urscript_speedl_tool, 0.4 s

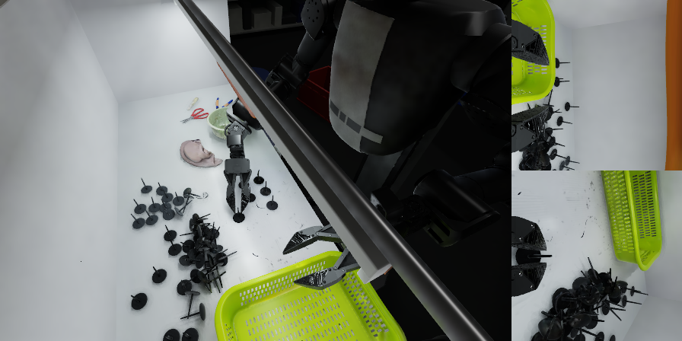R -56 658 436, 2 54 -84, -100 1 -2, 15. L 72 493 193, -92 27 -27, -28 1 96, 56. Camera 700, 0 74 68, 100 0 0

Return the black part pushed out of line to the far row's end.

speedl(in_tool([0.001, 0.000, 0.001, 0.00, 0.00, 0.00]), a=5) # right
rq_move(231) # right
speedl(in_tool([0.000, 0.000, 0.000, 0.00, 0.00, 0.00]), a=5) # left
rq_move(101) # left
